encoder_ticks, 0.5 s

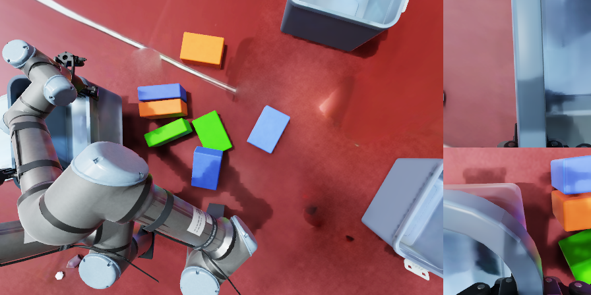R joints -37 -146 -62 -69 98 47, 541 403 360, -18 -1 -98, 8 -100 -1, 15. L joints -3 -125 -111 -34 82 83, 197 709 334, 14 0 -99, 7 -100 1, 17. Camera 428 -198 1190, -4 5 -100, 11 -99 -6
1622,389,1343,1261,3166,2588,15,2018,624,790,1664,2982,2989,17

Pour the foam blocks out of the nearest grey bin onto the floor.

1620,373,1353,1248,3180,2584,0,2013,622,796,1665,2998,2986,0
